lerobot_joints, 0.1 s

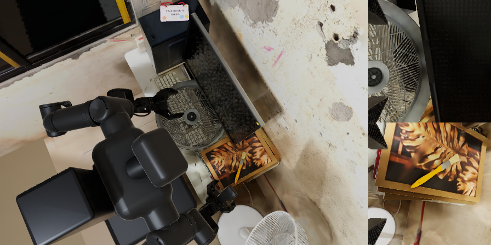R joints 37 -12 -4 -158 -14 82 -1, 272 -224 139, 55 10 -83, 19 -98 1, 105. L joints 59 21 11 -144 18 25 -2, 281 245 163, 81 -19 -55, -22 -98 2, 108. Camera 107 -108 1475, 10 20 -98, 89 -46 0
{"right_j1.pos": 37.0, "right_j2.pos": -11.7, "right_j3.pos": -4.2, "right_j4.pos": -158.0, "right_j5.pos": -13.8, "right_j6.pos": 81.7, "right_j7.pos": -0.7, "right_grip.pos": 97, "left_j1.pos": 58.9, "left_j2.pos": 21.3, "left_j3.pos": 10.7, "left_j4.pos": -144.2, "left_j5.pos": 18.4, "left_j6.pos": 25.1, "left_j7.pos": -2.4, "left_grip.pos": 100}

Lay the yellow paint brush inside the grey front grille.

{"right_j1.pos": 34.8, "right_j2.pos": -13.7, "right_j3.pos": -4.8, "right_j4.pos": -157.1, "right_j5.pos": -19.6, "right_j6.pos": 82.7, "right_j7.pos": -3.8, "right_grip.pos": 89, "left_j1.pos": 59.9, "left_j2.pos": 23.8, "left_j3.pos": 17.0, "left_j4.pos": -144.9, "left_j5.pos": 22.3, "left_j6.pos": 25.5, "left_j7.pos": -6.2, "left_grip.pos": 100}
